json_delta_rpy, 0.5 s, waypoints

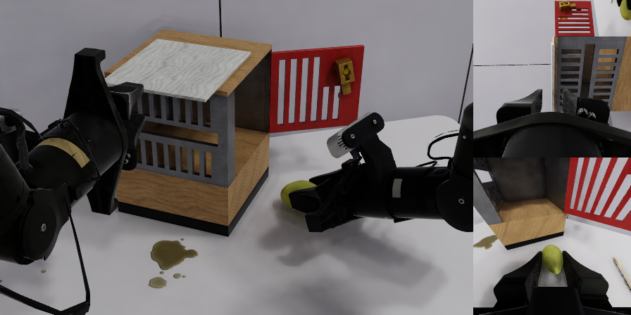R 440 -216 28, 80 46 -38, 50 -87 0, 35. L 411 0 196, 80 -60 -2, -1 1 -100, 26. Camera -233 103 509, 82 -27 -50, -32 -95 0

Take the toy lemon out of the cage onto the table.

{"right": {"position": {"x": -0.6, "y": 0.7, "z": -1.3}, "rotation": {"roll": 0.0, "pitch": 0.0, "yaw": 0.1}, "grip": 0.70}, "left": {"position": {"x": 0.1, "y": 0.1, "z": -0.2}}}
